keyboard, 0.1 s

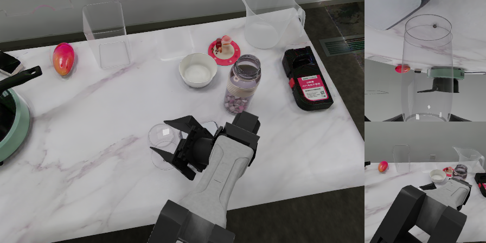R -48 639 284, -74 56 39, -42 7 -90, 66. Camera 804, 0 89 45, 100 0 0

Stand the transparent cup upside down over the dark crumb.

> a1 f1 s1 x40
